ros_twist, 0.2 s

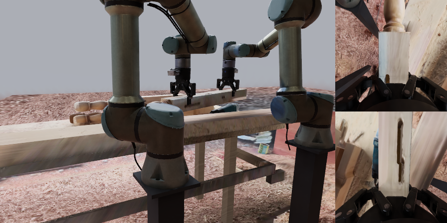R 542 -328 166, 0 1 -100, -93 -36 0, 77. L 389 82 173, -1 0 -100, 94 35 0, 77. Camera -649 688 371, 88 -44 -20, -45 -89 0

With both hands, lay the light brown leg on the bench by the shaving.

right_twist: {linear: {x: 0.014, y: 0.040, z: 0.000}, angular: {x: -0.01, y: 0.02, z: -0.05}}
right_gripper: {position: 0.036}
left_twist: {linear: {x: 0.035, y: 0.046, z: -0.004}, angular: {x: 0.00, y: -0.01, z: -0.07}}
left_gripper: {position: 0.037}
